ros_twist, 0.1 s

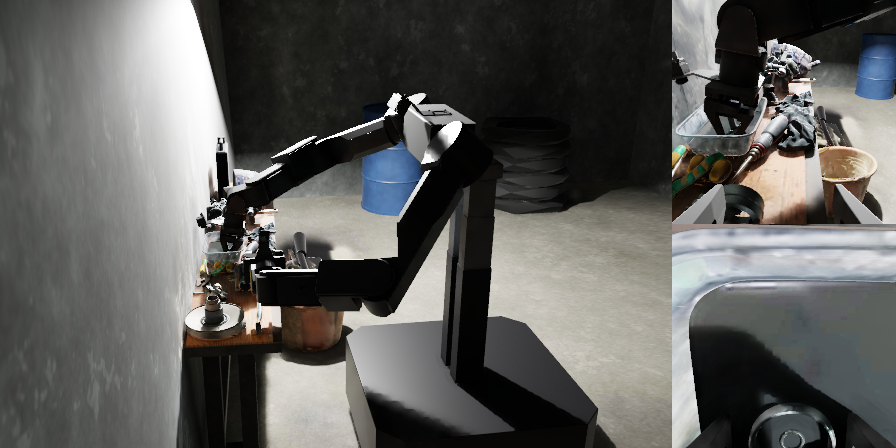R 656 -212 21, 18 0 -98, -2 -100 0, 49. L 568 41 116, 3 -100 6, -100 -3 0, 51. Base. Camera 621 1688 796, -14 -93 -34, -99 15 0

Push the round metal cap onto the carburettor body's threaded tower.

right_twist: {linear: {x: 0.000, y: 0.000, z: 0.000}, angular: {x: 0.00, y: 0.00, z: 0.00}}
right_gripper: {position: 0.050}
left_twist: {linear: {x: 0.000, y: 0.000, z: 0.000}, angular: {x: 0.00, y: 0.00, z: 0.00}}
left_gripper: {position: 0.051}
cmd_vel: {linear: {x: 0.000, y: 0.000}, angular: {z: 0.00}}
